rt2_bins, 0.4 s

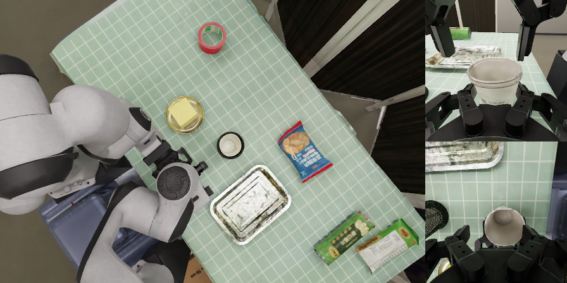R 305 -9 113, 0 -1 -100, -100 -6 0, 85. L 288 -5 53, 14 -93 -34, -99 -15 0, 62. Camera 391 -19 1036, 5 7 -100, 84 -54 0

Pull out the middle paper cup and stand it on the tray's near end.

0 121 128 126 128 128 128 0 128 128 128 128 128 128 71
